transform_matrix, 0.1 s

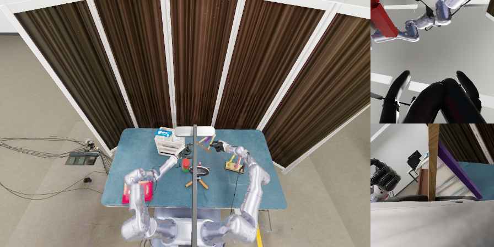R 568 -155 218, 19 98 -3, 77 -16 -62, 7, tips -11 100 105, -30 105 137, -31 74 86, -43 74 67, -58 71 57. L 447 -28 323, -29 -78 55, 96 -24 15, 67, tips 25 85 130, 44 137 145, 34 77 77, 47 83 63, 62 81 51. Camera -63 18 1289, 62 2 -79, 3 -100 0
right matrix: 0.615 0.766 0.186 0.568 -0.094 -0.162 0.982 -0.155 0.783 -0.622 -0.027 0.218; gripper: 0.007; thumb: -0.011 0.100 0.105; index: -0.030 0.105 0.137; middle: -0.031 0.074 0.086; ring: -0.043 0.074 0.067; little: -0.058 0.071 0.057
left matrix: -0.013 0.958 -0.286 0.447 -0.576 -0.241 -0.781 -0.028 -0.818 0.154 0.555 0.323; gripper: 0.067; thumb: 0.025 0.085 0.130; index: 0.044 0.137 0.145; middle: 0.034 0.077 0.077; ring: 0.047 0.083 0.063; little: 0.062 0.081 0.051

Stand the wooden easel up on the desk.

right matrix: 0.567 0.807 0.167 0.578 0.033 -0.224 0.974 -0.156 0.823 -0.546 -0.154 0.185; gripper: 0.000; index: -0.030 0.104 0.136
left matrix: -0.012 0.958 -0.286 0.447 -0.576 -0.240 -0.781 -0.028 -0.817 0.155 0.555 0.323; gripper: 0.072
